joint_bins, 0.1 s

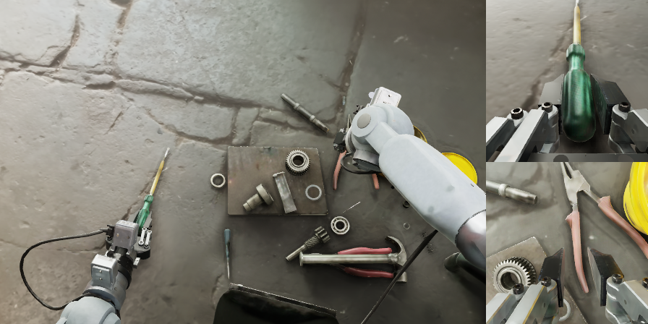R joints -3 74 -66 46 126 -26 35, 618 -107 74, 27 8 -96, -14 -98 -12, 23. L joints 82 -72 -17 -68 -20 -14 -7, 400 286 11, 86 2 -50, 2 -100 0, 23. Camera 109 -4 1187, 36 9 -93, 24 -97 0

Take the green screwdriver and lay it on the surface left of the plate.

126 133 127 117 126 126 122 57 128 128 128 128 128 128 128 105
